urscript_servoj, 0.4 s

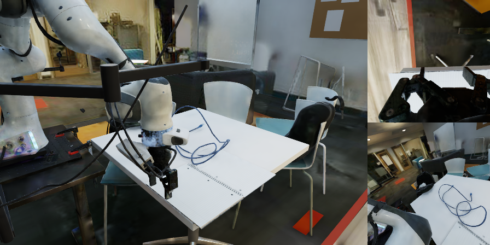R joints -78 37 11 -110 -12 148 -59, 242 -573 64, -1 -1 -100, 3 100 -1, 79. Camera -108 -1094 534, 60 71 -37, 76 -65 -1
servoj([-1.3592, 0.6525, 0.1879, -1.9184, -0.2156, 2.5750, -1.0227])
rq_move(25)

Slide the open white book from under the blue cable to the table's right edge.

servoj([-1.3941, 0.6209, 0.2067, -1.9613, -0.1966, 2.5716, -1.0707])
rq_move(26)
